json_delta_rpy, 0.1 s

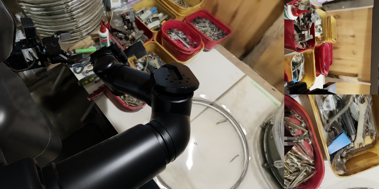R 352 62 73, 26 -15 -95, -23 -97 8, 3. L 261 231 222, 96 -12 -24, -12 -99 1, 107. Camera 167 -280 761, 26 34 -90, 80 -60 0

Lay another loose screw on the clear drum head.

{"right": {"position": {"x": 0.4, "y": 0.4, "z": 3.0}, "grip": 0.00}, "left": {"grip": 0.99}}
